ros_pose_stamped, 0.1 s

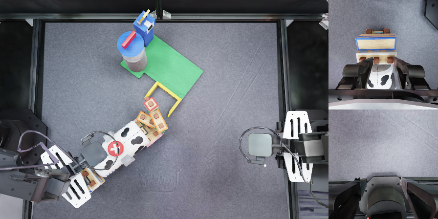R -9 -303 192, 1 0 -100, 100 -1 1, 52. L -83 224 141, 0 -3 -100, 79 62 -2, 45. Camera 2 -9 844, 12 0 -99, 0 -100 0
right_pose: {position: {x: -0.0093, y: -0.3032, z: 0.1925}, orientation: {x: 0.710, y: 0.704, z: 0.001, w: 0.003}}
right_gripper: {position: 0.0523}
left_pose: {position: {x: -0.0833, y: 0.2241, z: 0.1411}, orientation: {x: 0.438, y: 0.899, z: -0.012, w: 0.004}}
left_gripper: {position: 0.0449}

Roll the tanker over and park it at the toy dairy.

right_pose: {position: {x: -0.0092, y: -0.3033, z: 0.1924}, orientation: {x: 0.710, y: 0.704, z: 0.000, w: 0.004}}
right_gripper: {position: 0.0540}
left_pose: {position: {x: -0.0916, y: 0.2189, z: 0.1371}, orientation: {x: 0.400, y: 0.916, z: -0.004, w: 0.001}}
left_gripper: {position: 0.0000}
